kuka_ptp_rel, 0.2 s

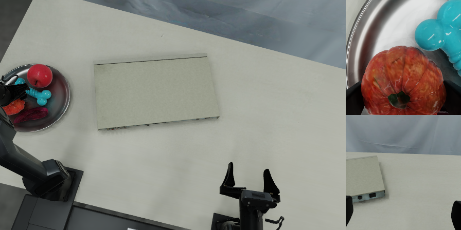R joints -20 1 0 3 19 1, 178 -251 196, 96 14 -24, 13 -99 -6, 100. L joints 48 103 -54 0 40 7, 195 531 39, 7 7 -100, 72 -69 0, 79. Camera -1 6 953, 34 -1 -94, 28 -96 11

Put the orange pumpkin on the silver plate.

L: PTP_REL {A1 0.06, A2 0.00, A3 0.03, A4 0.00, A5 0.02, A6 0.02}
L: GRIP(55.6)
